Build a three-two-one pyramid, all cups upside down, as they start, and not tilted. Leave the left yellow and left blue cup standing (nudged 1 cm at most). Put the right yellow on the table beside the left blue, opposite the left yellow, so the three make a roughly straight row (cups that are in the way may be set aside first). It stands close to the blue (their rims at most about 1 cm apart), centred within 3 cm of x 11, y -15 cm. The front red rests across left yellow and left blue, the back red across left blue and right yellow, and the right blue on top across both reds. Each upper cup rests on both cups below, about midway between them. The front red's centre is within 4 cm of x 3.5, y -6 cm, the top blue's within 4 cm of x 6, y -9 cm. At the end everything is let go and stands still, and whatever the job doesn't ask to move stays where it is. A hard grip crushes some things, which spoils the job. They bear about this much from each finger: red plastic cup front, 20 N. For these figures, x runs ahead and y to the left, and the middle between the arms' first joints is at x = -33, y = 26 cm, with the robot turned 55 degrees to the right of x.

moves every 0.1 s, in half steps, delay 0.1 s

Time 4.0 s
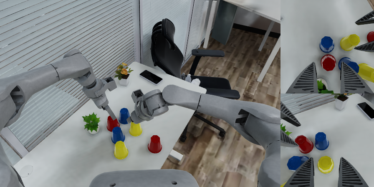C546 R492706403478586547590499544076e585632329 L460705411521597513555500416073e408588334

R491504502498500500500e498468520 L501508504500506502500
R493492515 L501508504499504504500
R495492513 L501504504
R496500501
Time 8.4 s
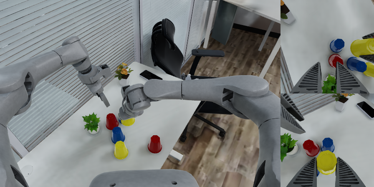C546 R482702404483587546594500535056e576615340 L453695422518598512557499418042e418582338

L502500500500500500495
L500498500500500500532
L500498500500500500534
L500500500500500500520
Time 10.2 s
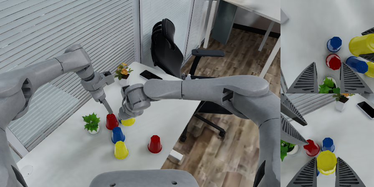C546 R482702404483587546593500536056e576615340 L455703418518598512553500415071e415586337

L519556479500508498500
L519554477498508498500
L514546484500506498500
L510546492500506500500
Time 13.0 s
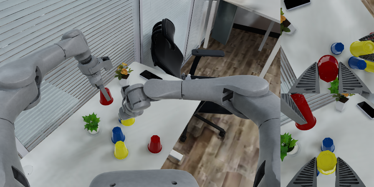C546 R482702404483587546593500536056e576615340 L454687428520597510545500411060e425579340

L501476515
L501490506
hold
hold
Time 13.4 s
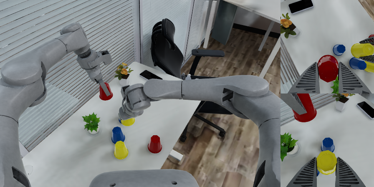C546 R482702404483587546593500536056e575615341 L454682431520597511545500411060e429577341

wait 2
R491488502
R483476505500502500500
R457480511
R435490519502504500500e435474519 Le514496503
R433498516e431472516 Le514494501
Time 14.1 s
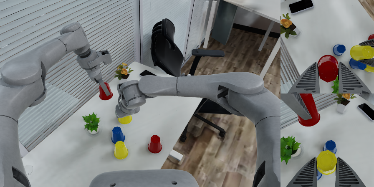C546 R477699405484588545594500535056e570613342 L454683430520597510545500410060e430577341

R439514520504504501500 L507492508
R443536519 L505494505
R451546508500504500500 L503498503
R469560500e456506497 L504498501
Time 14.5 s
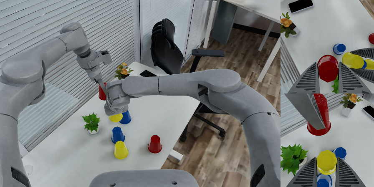C546 R464702409484587547595500532056e557612343 L453682431520598510544501410060e431576341

R484570497500504500500e468508495 L504500501
R493554505 L504500501e512498502
R495546503502504500500 L504500501e514496501
R501548496 L505492507
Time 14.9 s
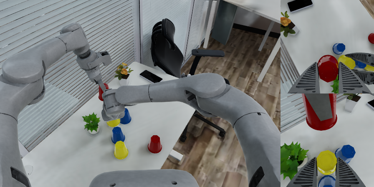C546 R462712410485587548595500530056e551614342 L453683430520598510544500410060e431576341

R501542496 L507494506
R503534497500502500500e492498500 L505498503
R502528498e491490502 L504500501
R497514505 L504500501
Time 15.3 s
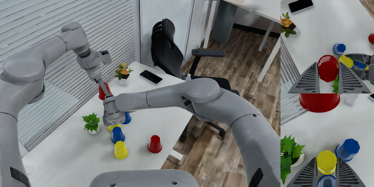C546 R462720408486587547596500529056e550617341 L453682431520598510544501410060e432575341

R499512506 L504500501
R502520500 L506498501
R502524498502502500500 L506498501
R502518498e494498501 L504500501
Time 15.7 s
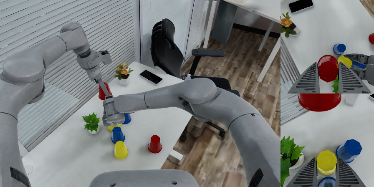C546 R461722409486586548596500528056e548616341 L454682431520598510544501410060e432575341

R502512498e496492501 Le512498501
R499498504500500500516 Le512498501
R502502502500500500516 L507492508
R504502501500500500511 L507494504
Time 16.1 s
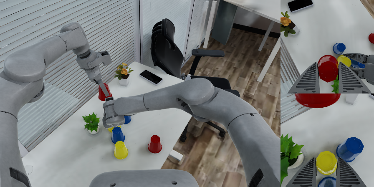C546 R461723409486586548596500527070e548616341 L453683430519598510544500410060e433574341

R504504501 L505496503
R504504501 L506498501
R504504501 L506498501
R504504501 L506498501
R504486501 L504498501
R504468501500496498500 L504498501
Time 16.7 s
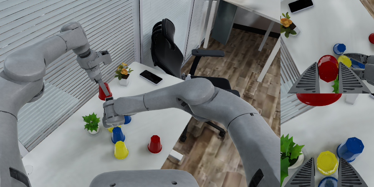C546 R461723409486587548596500528071e548615341 L453682431519598510544501410060e433574341

R506444501500494498500 L504498501
R504428501502494500500 L506500501
R505430503502494500500 L506500501
R526442491500494500500e542438515 L506500501
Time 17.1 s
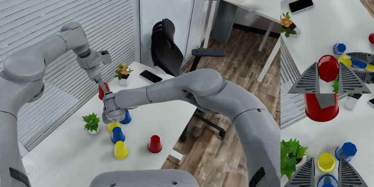C546 R462711408484586548595499532071e553607344 L453682431519598510544501410060e433574341

R545452479500494500500e561434513 L504500501
R556456479502494500500 L504500499
R560474478502494500500 L508504490
R567494473502494500500 L512510480e479486493
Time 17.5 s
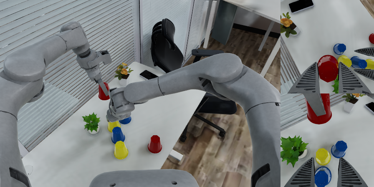C546 R470704403482587546593500536071e562598346 L453682431519598510544501410060e433574341

R570502470500494500500 L513510476498496498500e475484493
R545500483e540468494 L506502489
R545500483502498502500e538468494 L514512474500494498500
R552498476502496502500 L519524457500492498500
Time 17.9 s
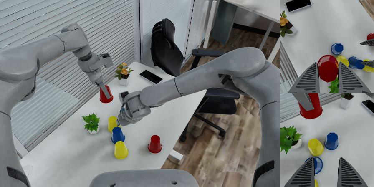C546 R481705397481587545592499540071e574593345 L455684427520597511545501411060e428572340

R564502469502494500500 L521528441498490500500
R540500484 L510516463498494500500
R541500480500496502500 L513518460498494500500
R555502473500494502500 L518524453500492500500
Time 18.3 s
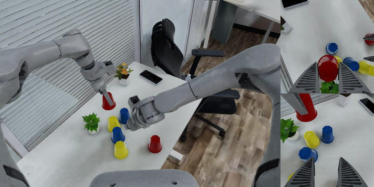C546 R490705392479587545590499544071e583590342 L459689419519597512549501413060e420571337

R564504469 L521532441498492500500
R560502470500496500500 L516534442496492499500
R555502473502494500500 L516534442496492499500
R536500483 L510524461498494500500
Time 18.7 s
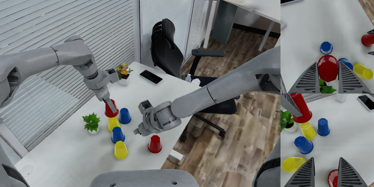C546 R502706386477587544588499547071e594587337 L463694410519597513553501415060e413573334

R528500485 L507522467498494500500
R532502484500498500500 L509522467
R523502488 L506518473
R518500492500498502500 L505516478498496500500
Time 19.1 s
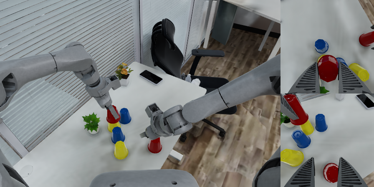C546 R508706382476587544587499549071e600586333 L465697404519597514556501417060e409576333

R521502486 L506514481e500496500
R519502490 L504514480e506492501
R514502493500498500500 L507504495
R514504491 L511506496500498498500
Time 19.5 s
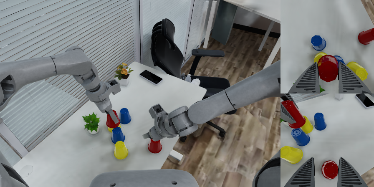C546 R511706381475586544587500550071e603586330 L465700401518597513557501418060e409576333

R512504492 L508508491
R509502494 L506510493
R512502492500498500500e505490495 L505510497
R510502490e505490495 L505510497e509494504
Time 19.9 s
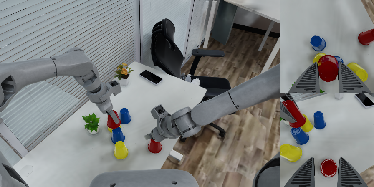C546 R514707379475587543586500550071e605585329 L465702400518597514558501418060e409576333

R507498495 L504510499498496500500e509494504
R507500495500498500500 L505504505
R509502496 L503506503
R507500497 L503508497500498500514
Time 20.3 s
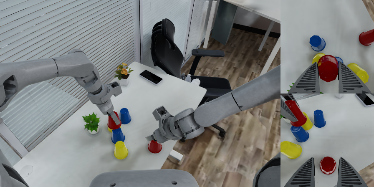C546 R515707379474586543586500551071e606584328 L466704400518597513559500419060e410576333

R505502497 L502504498500498498513
R503502497 L505502497498500498508
R503504497 L505500497
R503504497
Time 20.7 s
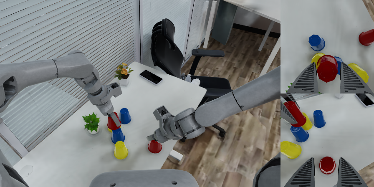C546 R515707379474586543586500551071e606584328 L466704400519597513559500419071e410577333

R503502497
R503502497
R503504497
R503504497
R503504497
R503504497
R503504497
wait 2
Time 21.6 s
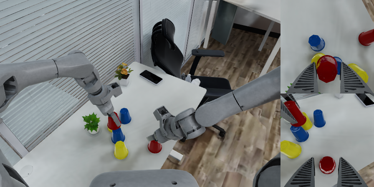C546 R515707378474586543586500551071e606584328 L466704400519597513559500419071e410576333

hold
R500516498 L500482500500496500500
R500530498 L500462500500494500500
R501546496 L500440500500490500500
R499552496 L500428502500490502500
R499554496 L499428504500490502500
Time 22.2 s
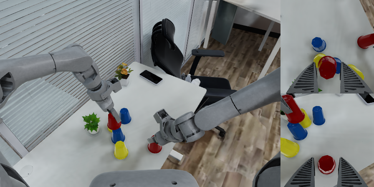C546 R516712378475586543586499552071e606587328 L466696401518597515563500422071e410573333

R499544496500500500495 L513462527500488500500
R499536496500500500495e498534502 L524496552500488500500e564488528
R498528498e500530498 L528512553498488502500e575492532
R496522499 L533518554500490500500
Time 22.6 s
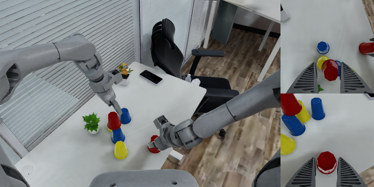C546 R516721378475587543585499552066e604593330 L468691408516598516569500428071e416570335

R496518501 L532536550500490498500
R495510503 L523534527498494498500
R493502505502500502495 L514532519500496500500
R491498504502502502495 L514536521500494502500
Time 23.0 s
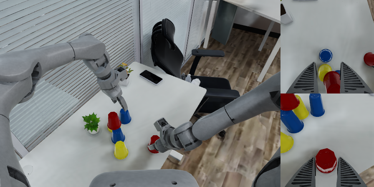C546 R517724377475587543585499552065e604595330 L473696416516597517573500432071e427573340

R493498503502502502495 L512538521500494502500e548518512
R495496503500500502495 L511532517500494500500
R493496503500500502495 L516520512
R497496505502502500495 L512518509
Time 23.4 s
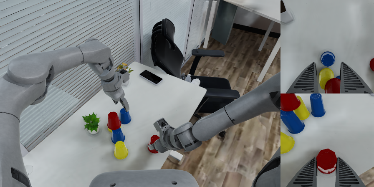C546 R516724377474587543585500552057e604596329 L474702421514597518576501435071e434577342

R497496505502502500495 L509518504498498500500
R495496503500500500495 L503516505
R493496503500500502508 L503516505500496500500
R493496503 L503518505
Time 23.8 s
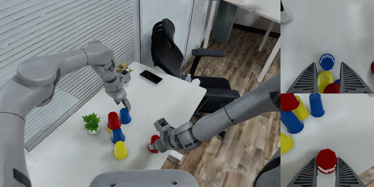C546 R516724377475587543586499552056e604596329 L476705422514597518577500436071e438579342

R495480505 L506512501
R497462505 L506504499e514498501
R484440507 Le512496501
R474428509 L506494501
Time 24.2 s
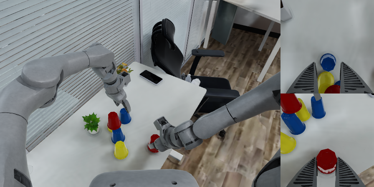C546 R516719377475587542586500552056e605593329 L475708423513597518578501437071e440581343

R469432510 L506496499
R470442508 L505498497
R468450507 L505498497
R470458508 L505500497
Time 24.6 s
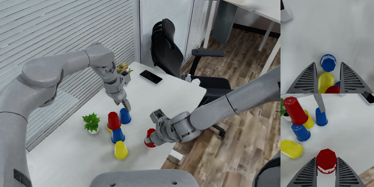C546 R511709377474587543586500551056e604588330 L476707423514597518578501437071e440580343

R474466505 L505500497
R479470504 L505500497
R485478503 L505500497
R487482505 L503500497
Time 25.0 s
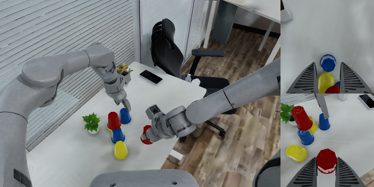C546 R507704378474587543586500551056e602585331 L476707423514597518578501437071e440580343

R487484503 L503500497
R487482503 L503500497
R487484503 L503500497
R487484503 L503500497
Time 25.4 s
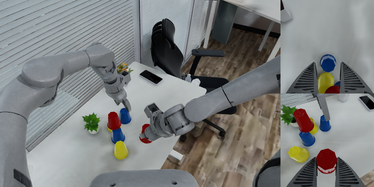C546 R506702378474587543586500552056e601584332 L476707423514597518578501437071e440580343

R487484503 L503500497e510496500
R489486504e486480507 L503500497e510496500
R491490502e489482506 L508494502
R495492505 L508496500
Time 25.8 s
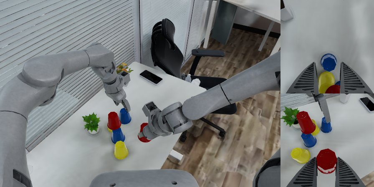C546 R504700378474587543585500552056e600582333 L475707423513597518578501438071e441579343

R495496503 L507498497
R498496502 L505500497
R498496502
R498496502 L504500499
R498498502 L504500499
R498498502
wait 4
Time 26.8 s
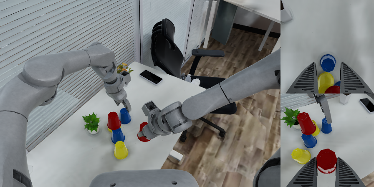C546 R504699378474586543585500552056e599581333 L476707423514597518578501437071e441579343

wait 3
R481500502
R463500502
R438502503
R428506501
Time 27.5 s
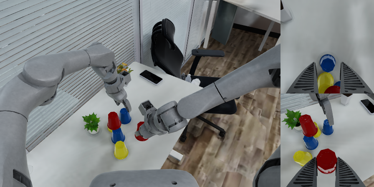C546 R499699379474586543586499551056e595581336 L476707423514597518578500437071e441579343

R431508500
R429508497
R425508498e425506527
R449506497e443494519
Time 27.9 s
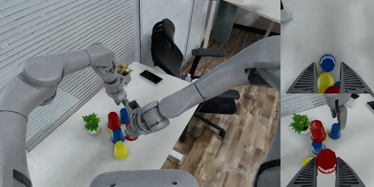C546 R486699380475586543586499551056e583584342 L476707423514597518578500437071e441579343

R455504499
R454504503
R454506503 L500514500
R464510498e458498507 L500528500
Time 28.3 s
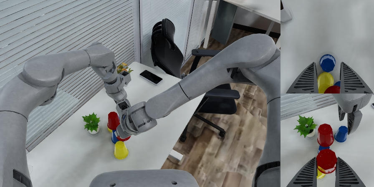C546 R477700380475586544586499552056e574584344 L476707423514597518578500437071e442580343

R472512498e462492506 L500552500
R479510502 L498568502
R487512503 L496562499500500502495
R494516501 L497550497500500502495
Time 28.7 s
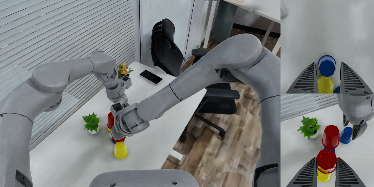C546 R472702380474586544586499552056e567583346 L477718423515597518578499438070e445586343

R498520498e484498501 L496534501
R500522498e484496501 L496526501
R498510502 L496514501
L496506501
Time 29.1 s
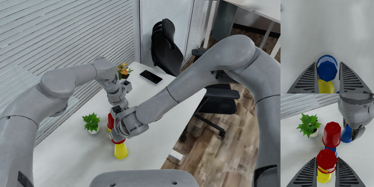C546 R471705380474586543586500552056e565584346 L477723423515597518578499438066e448591343

R500502500500500500516 L493502503500502502495
R502502500500500500516 L493502503500502502495
R502502500500500500511 L494502501502500502495
L494502501502500502495
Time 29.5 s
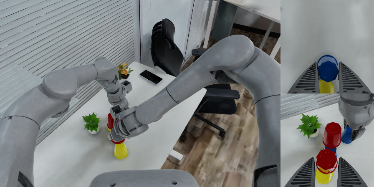C546 R471705380474586543586500552070e565584346 L477723423515597517578499438061e448591343

L498502500500500500495
L498502500500502500495
L498500502500502502508
R500484500 L496482501
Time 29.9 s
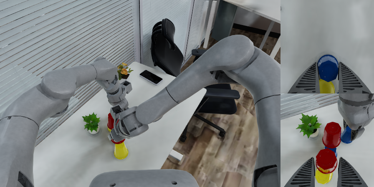C546 R471706380474586543586500552071e565583346 L477723423515597517578499437059e447590343

R500468500 L496462501e477474501
R504436499 L494426501e459450500
R509414498 L486406499
R528404494 L485386501
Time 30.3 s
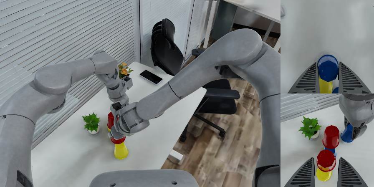C546 R472698379474587543586500551071e568578345 L478713423515597517578499437060e444585343

R544402487 L491376502
R555404481 L493378503
R561406480 L495382503
R561414482e566428449 L496410499
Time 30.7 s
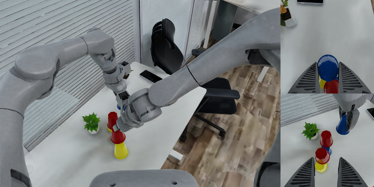C546 R481681375474587543586500552071e578565339 L477691423514597517578500437060e440572341

R559420484e561434445 L496434501
R539444490 L498468498
R519470496 L496488499
R511488496 L494498499
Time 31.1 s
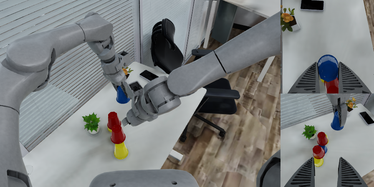C546 R490668373474586544586500552071e589555331 L477680423515597517578500437060e440565339

R509490494 L496498499e513484495
R509492494e501480488 L496500499e515484495
R509492496e499478487 L504490509
R506490499 L503492505
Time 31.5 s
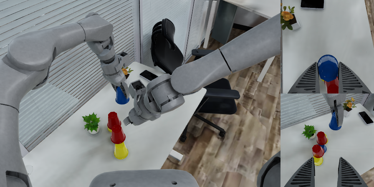C546 R492666372474586543586500552071e590553329 L476680422514598517578500437060e442564339

R502494498
R503500497
R503502497
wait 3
L494502482
L489502463
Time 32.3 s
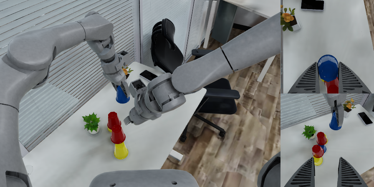C546 R492665372474586543586500552071e590551328 L476680422514598517578500437060e440563339

L485498444
L481498435
L481496437
L483496437
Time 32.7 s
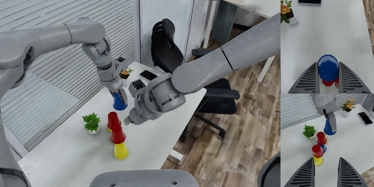C546 R493665372474586543586500552071e590551328 L473680409513598517578500437060e426559335

L484496433e440472467
L487498454e465476474
L492494470
L493498466
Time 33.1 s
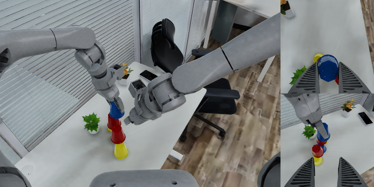C546 R493666372474586543586500552071e590551328 L471680399514598517578500437060e417556330

L490504461
L492504470
L494506478
L495508483
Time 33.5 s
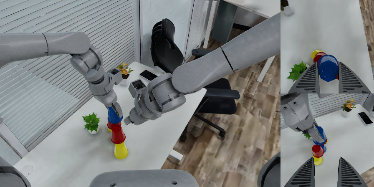C546 R493666372474586543586500552071e590551328 L469681392514598517578500437060e412555327

L498512489
L499514494
L500518498
L498520500
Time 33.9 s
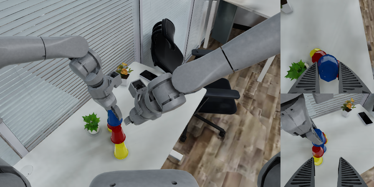C546 R493666372474586543586500552071e590551328 L469683391514597517578500437060e411556327

L498514502
L498506502
L497502503502500500514
L497502503502500500513
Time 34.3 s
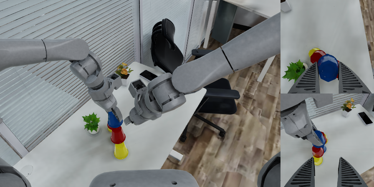C546 R493666371474586543586500552071e590551328 L469685390514597517578499437062e410557327

L497502503500500500508
L497502503
L495502503
L495502503
